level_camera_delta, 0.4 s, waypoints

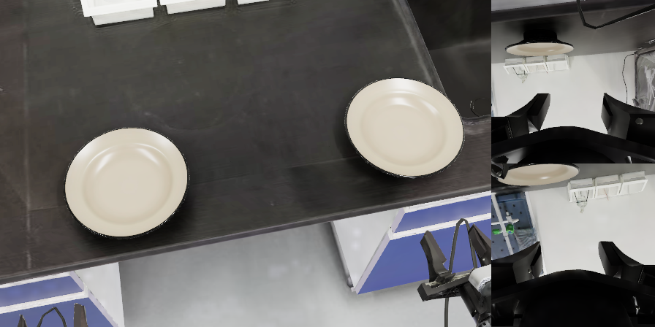R 304 807 315, -28 13 95, -96 -13 -26, 62. L -274 827 200, -18 24 95, -98 -8 -16, 62. Camera 1001, 0 88 48, 100 0 0

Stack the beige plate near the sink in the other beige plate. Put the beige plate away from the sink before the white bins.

R469498536464505562499 L513522532485486431500
